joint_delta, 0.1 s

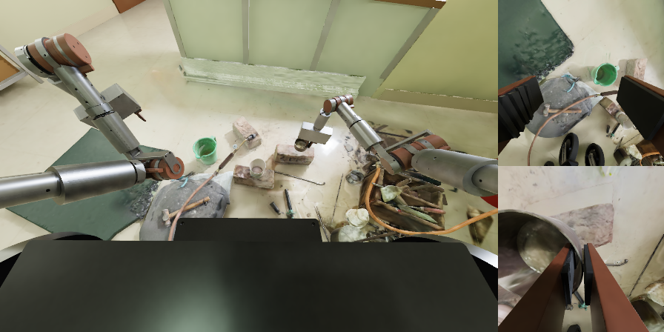R joints -48 70 67 -53 30 87 35, 701 -338 185, 4 -3 -100, -32 -95 2, 8. L joints -132 -107 74 -120 34 135 -18, 589 442 465, 30 -1 -95, 60 -77 19, 72. Torso joints 10. Base. Camera 154 -1 930, 48 0 -88, 1 -100 1

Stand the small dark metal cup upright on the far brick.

R515527527533484513536492 B500500501
